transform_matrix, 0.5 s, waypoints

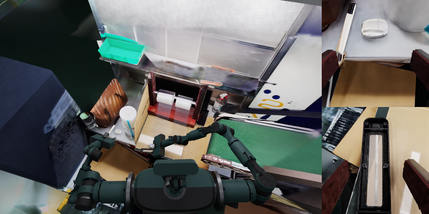R 340 142 40, 3 64 -77, 100 -4 0, 47. L 418 434 98, 61 -21 -76, -34 -94 -1, 66. Camera -121 33 1369, 53 2 -85, -1 -100 -3
right matrix: 0.033 0.999 0.029 0.340 0.766 -0.044 0.641 0.142 0.642 0.001 -0.767 0.040; gripper: 0.047
left matrix: 0.719 -0.336 0.608 0.418 -0.261 -0.942 -0.212 0.434 0.644 -0.006 -0.765 0.098; gripper: 0.066

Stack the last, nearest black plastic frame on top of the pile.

right matrix: 0.051 0.998 0.045 0.339 0.764 -0.068 0.641 0.158 0.643 0.001 -0.766 0.024; gripper: 0.003
left matrix: 0.719 -0.337 0.609 0.419 -0.261 -0.942 -0.213 0.434 0.645 -0.006 -0.764 0.098
